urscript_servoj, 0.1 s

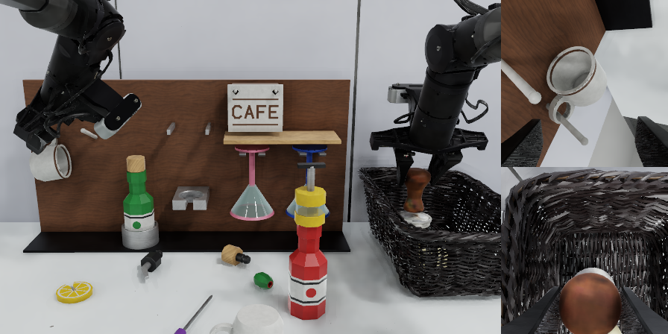R joints 8 131 -115 -6 51 11, 567 -242 121, 45 0 -89, -1 -100 0, 43. L joints -14 125 -110 43 57 77, 553 305 196, 53 47 -71, -85 37 -38, 66. Camera -185 29 355, 96 -2 -28, -2 -100 0
servoj([0.1434, 2.2938, -2.0157, -0.1132, 0.8937, 0.1834]) # right
rq_move(145) # right
servoj([-0.2482, 2.1747, -1.9130, 0.7588, 0.9986, 1.3367]) # left
rq_move(86) # left

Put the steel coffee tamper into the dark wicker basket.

servoj([0.1402, 2.3118, -1.9388, -0.1188, 0.7477, 0.1864]) # right
rq_move(172) # right
